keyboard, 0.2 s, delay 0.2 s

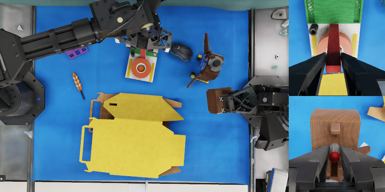R 259 552 2, -23 97 0, -96 -23 -18, 11. L 0 573 168, -1 100 0, 98 1 -18, 18. Camera 722, 0 100 2, 100 0 0

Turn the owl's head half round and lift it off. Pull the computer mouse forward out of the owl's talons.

R> f15 s1 l3 x11 L> a1 x18
